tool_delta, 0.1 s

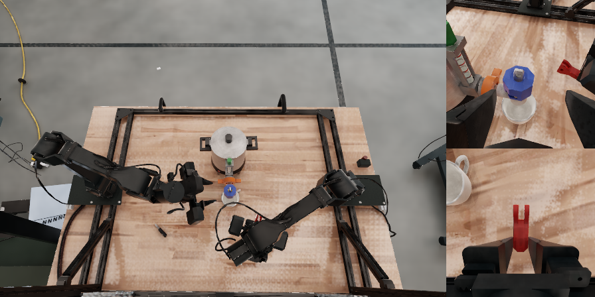R 109 950 159, 2 95 30, 95 7 -29, 20. L -44 816 250, 82 54 19, 22 0 -98, 55. Camera 1017, -1 89 45, 100 1 0

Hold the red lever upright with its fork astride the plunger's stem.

R475473485525484521480 L500500500500500500499
